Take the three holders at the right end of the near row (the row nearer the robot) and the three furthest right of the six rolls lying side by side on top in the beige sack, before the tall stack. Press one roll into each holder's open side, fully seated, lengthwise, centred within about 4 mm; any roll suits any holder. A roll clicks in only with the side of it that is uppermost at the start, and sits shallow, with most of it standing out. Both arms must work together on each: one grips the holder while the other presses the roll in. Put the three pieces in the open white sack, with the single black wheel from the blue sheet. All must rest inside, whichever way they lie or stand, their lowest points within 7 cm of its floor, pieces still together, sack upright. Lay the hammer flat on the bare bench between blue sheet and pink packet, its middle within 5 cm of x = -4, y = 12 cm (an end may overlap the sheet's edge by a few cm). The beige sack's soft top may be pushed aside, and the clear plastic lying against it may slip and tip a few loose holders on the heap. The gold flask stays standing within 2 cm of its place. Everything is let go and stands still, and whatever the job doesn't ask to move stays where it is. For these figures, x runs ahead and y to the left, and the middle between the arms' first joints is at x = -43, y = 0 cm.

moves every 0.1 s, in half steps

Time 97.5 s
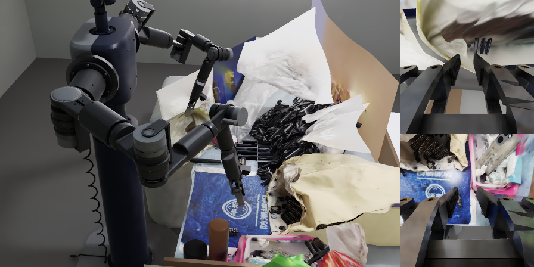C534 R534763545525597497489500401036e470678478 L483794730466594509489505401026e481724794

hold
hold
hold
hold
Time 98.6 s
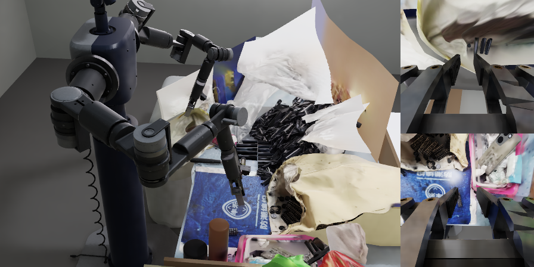C534 R534763545525597497489500401036e470678478 L483794730466594509489505401026e481724794

done
